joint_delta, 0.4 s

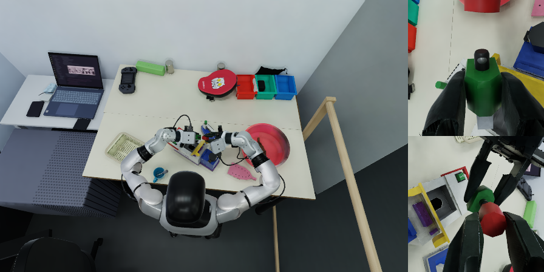R joints -73 -73 58 -3 33 -19 52, 305 -45 251, 22 84 -50, 58 30 76, 19. L joints -67 54 -45 -12 -28 32 -51, 328 1 208, 31 -76 -57, -87 1 -49, 24. Camera -127 -45 1083, 47 1 -88, 6 -100 2

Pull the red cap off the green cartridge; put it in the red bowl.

R508465505495505517508484 L545500537506461488516486
